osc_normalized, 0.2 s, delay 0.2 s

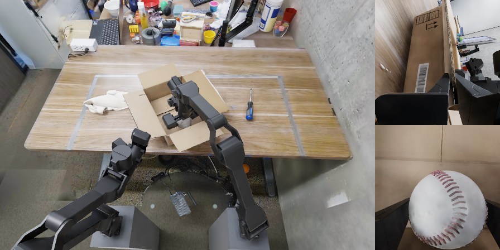R 425 -5 62, 11 6 -99, 50 -86 1, 70. L 308 143 141, 94 -23 -26, 18 -33 93, 3. Camera -83 -30 854, 53 1 -85, 2 -100 0

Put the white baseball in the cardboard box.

[-0.001, 0.000, -0.008, 0.000, 0.000, 0.000, -1.00, 0.000, 0.002, 0.003, 0.004, -0.004, -0.002, 1.00]
